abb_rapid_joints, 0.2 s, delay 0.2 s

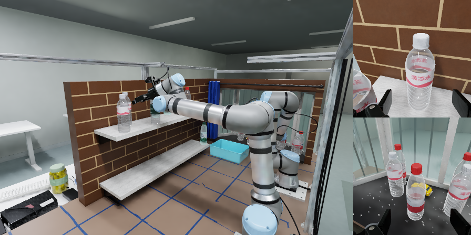R joints 27 -84 140 -210 -90 1, 365 -804 264, 39 -82 -42, -90 -43 0, 87. L joints -88 -100 -75 -32 102 -7, 749 323 617, 87 25 -42, 27 -96 0, 88. Camera -125 1032 774, 61 -76 -22, -78 -62 0
T_ROB_R: MoveAbsJ [26.8,-84.3,139.9,-209.9,-90.4,1.2], vmax, fine, tool0;
T_ROB_R: g_MoveTo 87.5;
T_ROB_L: MoveAbsJ [-88.3,-99.6,-75.1,-31.7,102.4,-6.6], vmax, fine, tool0;
T_ROB_L: g_MoveTo 87.6;

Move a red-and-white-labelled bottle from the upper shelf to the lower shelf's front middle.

T_ROB_R: MoveAbsJ [26.8,-84.5,140.0,-209.7,-90.5,1.2], vmax, fine, tool0;
T_ROB_R: g_MoveTo 87.2;
T_ROB_L: MoveAbsJ [-86.3,-112.2,-65.1,-29.0,100.6,-5.7], vmax, fine, tool0;
